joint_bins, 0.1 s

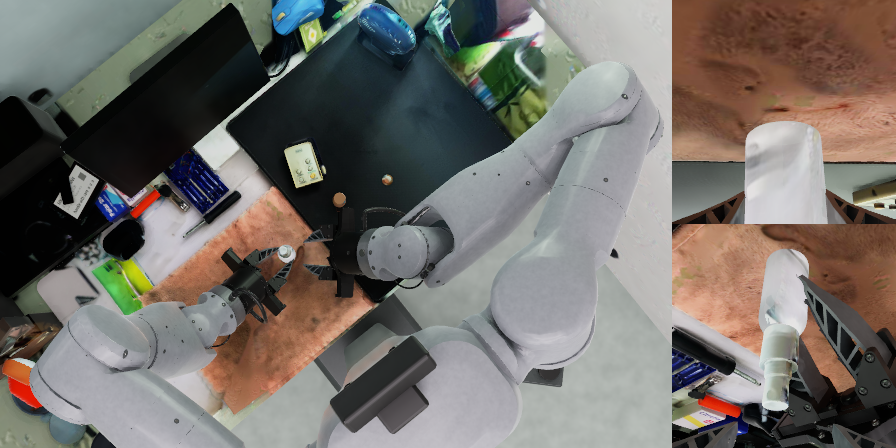R joints -27 -27 -26 -142 -111 -19 40, 245 -22 147, 44 53 -72, -78 62 -2, 35. L joints 177 77 -97 -101 105 43 -10, 275 11 45, 6 -79 -61, 100 9 -1, 28. Camera 169 -20 1366, 7 -6 -100, -62 -79 0

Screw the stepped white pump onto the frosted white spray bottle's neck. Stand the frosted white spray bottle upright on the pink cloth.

128 128 128 128 128 128 129 111 128 133 132 128 124 134 126 0
